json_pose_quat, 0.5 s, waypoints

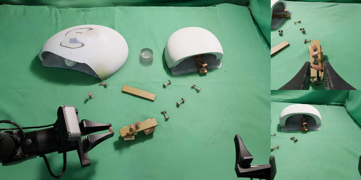R 175 -296 151, 96 3 -29, 5 -100 5, 100. L 223 58 93, 30 -91 -27, -95 -31 -1, 15. Camera -1 -13 681, 50 0 -86, -1 -100 0
{"right": {"position": [0.175, -0.296, 0.151], "rotation": [0.003, 0.803, 0.034, 0.595], "gripper": 0.100}, "left": {"position": [0.223, 0.058, 0.093], "rotation": [0.352, 0.644, -0.469, 0.491], "gripper": 0.015}}

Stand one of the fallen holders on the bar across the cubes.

{"left": {"position": [0.229, 0.041, 0.091], "rotation": [0.355, 0.643, -0.466, 0.493], "gripper": 0.012}}
